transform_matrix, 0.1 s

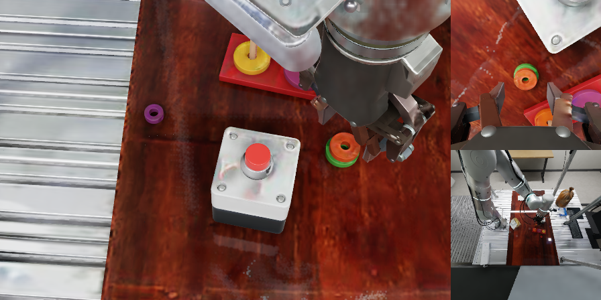R 495 -16 47, -10 -10 -99, 74 -67 0, 50. Camera 597 267 552, 3 -45 -89, -100 -7 0
matrix: 0.662 0.743 -0.095 0.495 0.737 -0.669 -0.099 -0.016 -0.137 -0.005 -0.991 0.047; gripper: 0.050

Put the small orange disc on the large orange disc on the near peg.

matrix: 0.663 0.742 -0.097 0.494 0.735 -0.670 -0.099 -0.017 -0.139 -0.006 -0.990 0.044; gripper: 0.049
